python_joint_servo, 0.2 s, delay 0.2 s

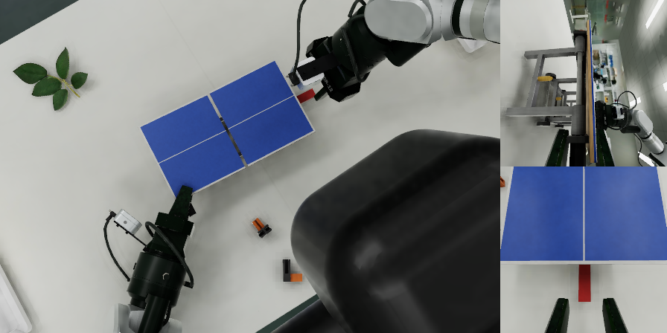R joints -54 -56 67 -69 68 -41 7, 357 -202 76, 5 52 -85, 99 -10 0, 30. L joints -26 23 -38 -36 -4 -63 -18, 317 105 82, 63 -78 -6, -1 -8 100, 23. Camera 156 80 1167, 13 -9 -99, -56 -83 0
right.servo_j([-0.947, -0.985, 1.168, -1.211, 1.193, -0.711, 0.125])
right.gripper.move(0.030)
left.servo_j([-0.453, 0.409, -0.668, -0.636, -0.072, -1.094, -0.313])
left.gripper.move(0.023)

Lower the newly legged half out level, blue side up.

left.servo_j([-0.453, 0.408, -0.668, -0.640, -0.073, -1.088, -0.312])
left.gripper.move(0.038)
